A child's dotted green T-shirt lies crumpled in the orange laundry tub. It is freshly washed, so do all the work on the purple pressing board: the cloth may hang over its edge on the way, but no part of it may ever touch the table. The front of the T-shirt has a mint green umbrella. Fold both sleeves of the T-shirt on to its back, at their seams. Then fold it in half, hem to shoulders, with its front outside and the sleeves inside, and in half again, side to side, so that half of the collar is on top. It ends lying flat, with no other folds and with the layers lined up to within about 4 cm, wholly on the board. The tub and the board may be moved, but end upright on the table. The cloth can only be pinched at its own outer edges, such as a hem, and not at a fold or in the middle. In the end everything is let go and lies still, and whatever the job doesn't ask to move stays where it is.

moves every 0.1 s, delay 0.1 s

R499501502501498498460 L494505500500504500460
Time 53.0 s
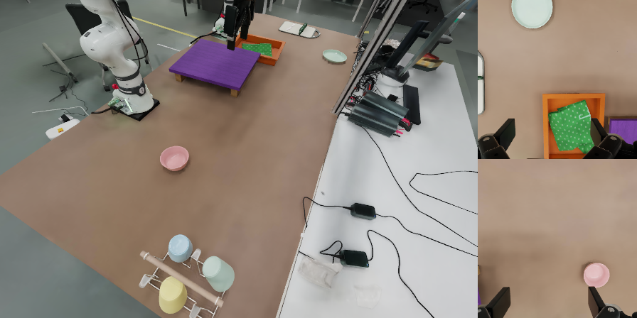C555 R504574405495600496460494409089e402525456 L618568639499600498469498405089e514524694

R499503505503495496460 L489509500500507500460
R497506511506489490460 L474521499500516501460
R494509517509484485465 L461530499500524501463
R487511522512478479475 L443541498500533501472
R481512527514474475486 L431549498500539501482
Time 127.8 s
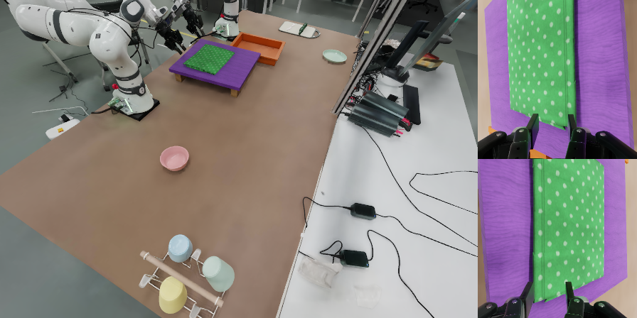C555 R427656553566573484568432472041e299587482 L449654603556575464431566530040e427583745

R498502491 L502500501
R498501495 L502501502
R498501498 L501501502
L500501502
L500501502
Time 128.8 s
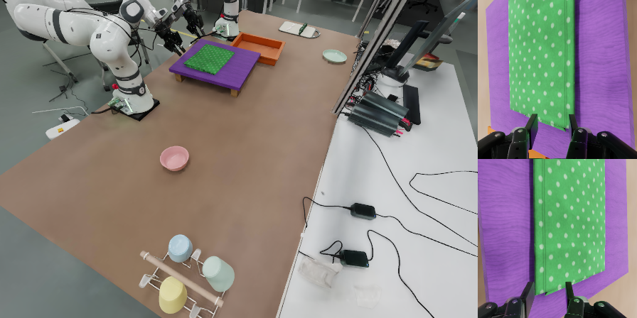C555 R427657550565574482568433471040e299586481 L450655603555575463430566529041e427583745

R501499502
R501499502
R501499502
R501499502
R501499501
R501499501
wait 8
R495494501 L496494503
R490488503 L491488506
R494478491502498507500 L492480501502494507500
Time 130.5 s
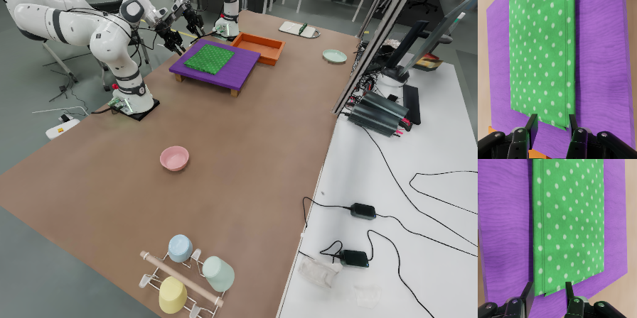C555 R427656551566573483568432471040e299585481 L449654603555574463431566529041e428581745

R499471477503496513500 L493476496505489513500
R517472454505492523500 L505480482509482522500
R532479436506489530500 L514486468511477528500
R541488425507488536500 L520493456513473534500
R545495425509487538500 L520497450514472537500
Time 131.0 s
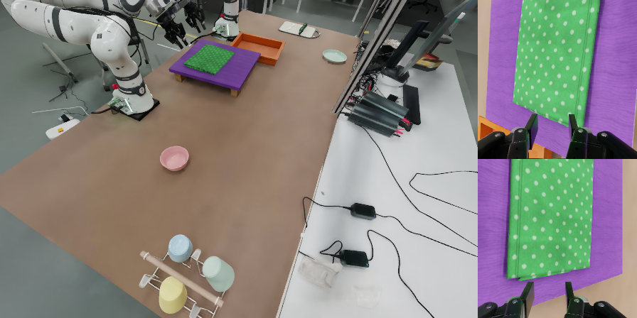C555 R434642540554583489579445473040e303574480 L453645599547584472417553518041e427573736

R546495429510487537500 L515498446513472538500
R547492433510487534500 L509497445512472537500e522441390
R543487434511487530500 L503497440508470534500e527455394
R540482437512488526500 L498498435506467530500
R535476438513489520500 L492501427504462524500
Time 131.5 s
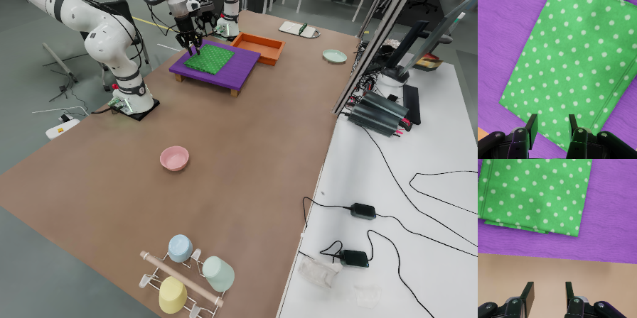C555 R454636509519598503596482480040e325545490 L466643580518598494403517484041e429556700

R532471438513490515500e570454489 L490504421503459519500
R527468436513492510500e555465483 L489507415502456513500
R523466436513493506500 L490510411502455508500
R519467440512494503500 L491513415503457504500
R516468445511495502500 L494516420503459502500
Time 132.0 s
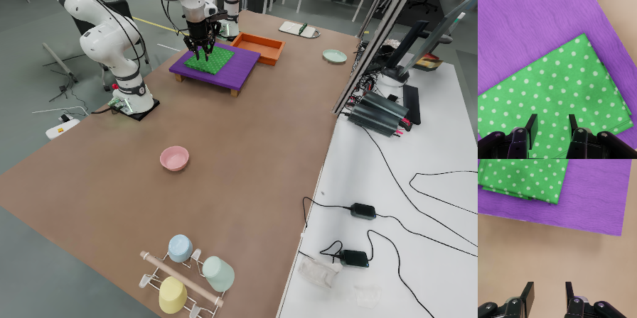C555 R466626479505598517599498484040e348529488 L468642553499600498424498435041e438555669

R513473457510495501500 L495519431504466500500
R511476466509495501500 L495520441504471500500
R508482480507494501500 L494518455504480500500
R505486489506494501500 L493516466503486500500
R502491500504494502500 L492513478503492500500
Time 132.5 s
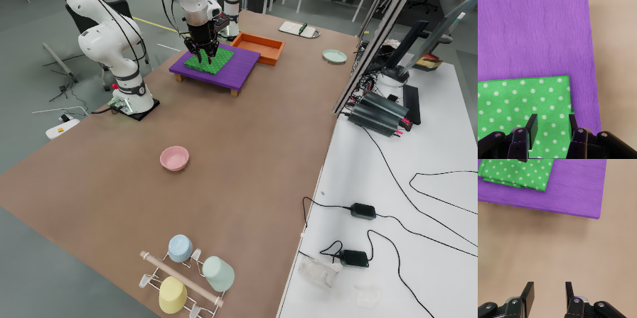C555 R472618460506596526599498483040e358525483 L469644532499600498457498410041e445566650

R499493506503494502500 L491511487503496501500
R498495510502495501500 L491510492503499502500
R497495511502495501500 L491510494502500502500
R496495511502495501500 L492510495502501502500
R496495511502495501500 L493510495502501502500
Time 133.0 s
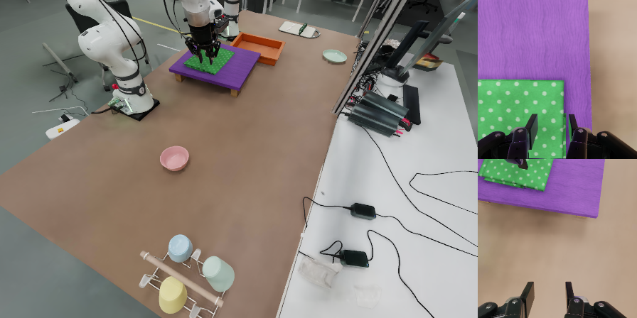C555 R473617458505596528599500484040e361524482 L469645529500600499462499408041e446570647

R497496510502496500500 L495510495
R499498508501497500500 L497507495
R500499507 L499504497
R500499506
R501499504 L499497500
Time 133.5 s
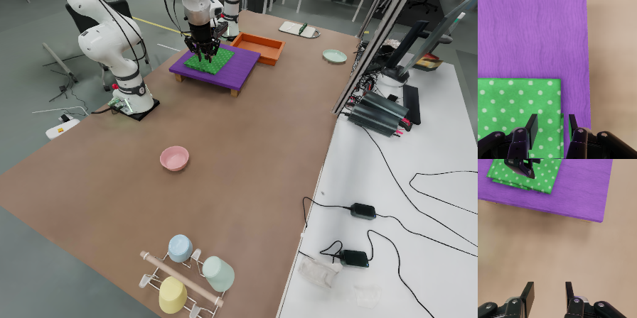C555 R472616460503596529599501488040e361524482 L467648527499600501461500408041e447572644

R501500503 L498496501
R500500502 L499497502
R500500501 L500497502
L500498502
L500498502
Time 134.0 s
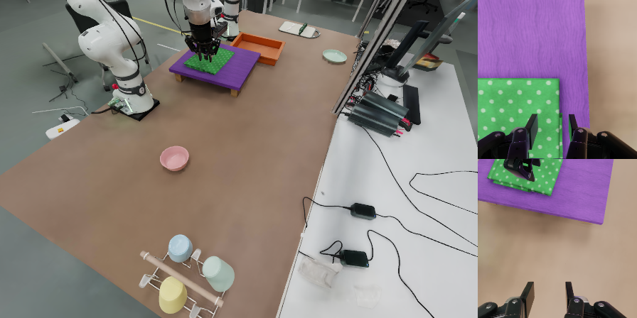C555 R472616461503596529599501489040e360524482 L467648527499600501461500408041e447573644

L500498502
L500498502
L500498502
L500499503
L500500503
L500500503
L500501502
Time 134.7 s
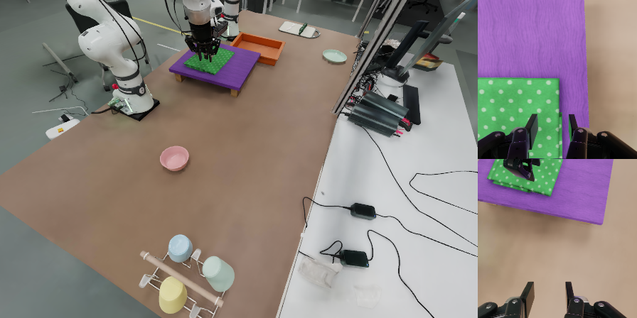C555 R472616461503595530599501489040e360524482 L467647527498600500461500408041e447572644

L500501502
hold
hold
hold
hold
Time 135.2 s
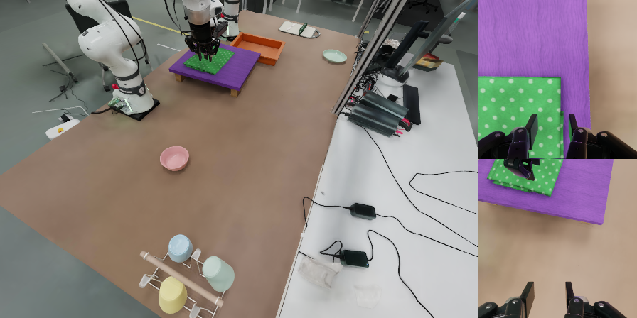C555 R472616461503595530599501489040e360524482 L467648528498600501461500408041e447572645

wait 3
L501507499
L500515499
L499534499499501499500
L497552498499502498500
L498557496498502498500
L499555495498502498500
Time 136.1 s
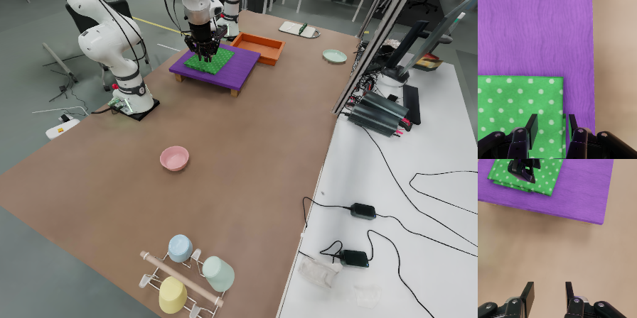C555 R472616461503595530599501489040e360524482 L466655529498600502462501408041e446573645

L501543494498502498500
L502531493498501499500
L502520492
L501514491
L501511491497501500500
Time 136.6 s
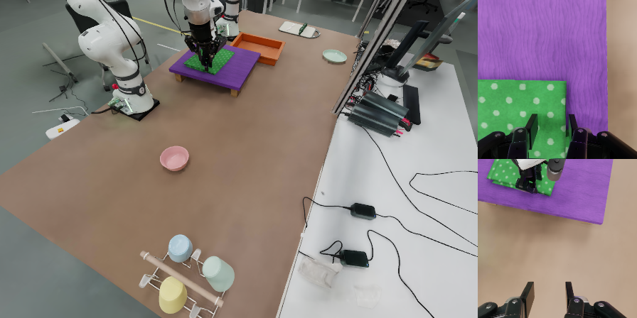C555 R472616461503596529599500488040e360524482 L466667530500600502461502408041e444579644

L501509492497501500500
L501509492497501500460
L501509493498501500460
L500509493498502500462
L501508494498501500472
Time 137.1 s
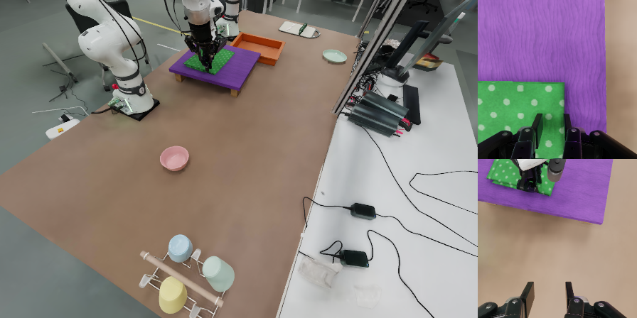C555 R472616461503596529599500488040e360524482 L466668529500600501461501408024e444579644

L501506495499501500481
L501505498500501500489
L501504499500500500489
L501504499500500500489
L501504500
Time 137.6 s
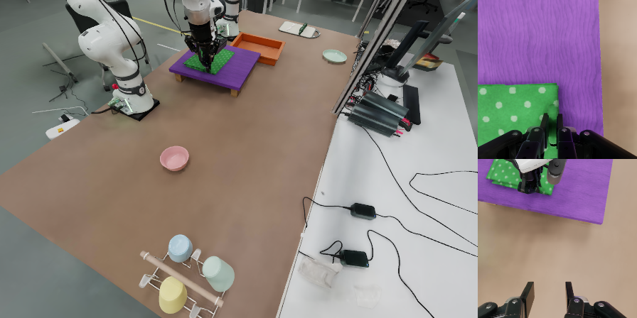C555 R472616461503596529599501488040e360524482 L466669528500600499460499408012e444580644

L501503500
L501503501
L501503501
L501503501
L500503501
L500503501
L500503501
L500503501
L500503501
L500503501
L500503501
L501497502
L501492503
L503478506
L504464509
L505447515
L505435522
